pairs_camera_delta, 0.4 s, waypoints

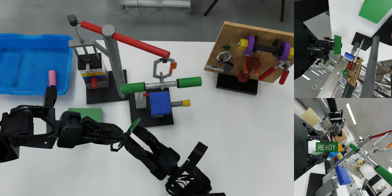R -51 105 851, -76 -62 18, 47 -35 81, 46. L -78 102 786, 87 17 47, 44 -70 -56, 8. Camera 1012, 0 -33 -94

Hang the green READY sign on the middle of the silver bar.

R: position x=-1 y=+0 z=+0 rotation rx=+0.2 ry=+0.0 rz=+0.0 grip=-14 | L: position x=+0 y=-1 z=+0 rotation rx=+0.0 ry=+0.0 rz=-0.1 grip=+15
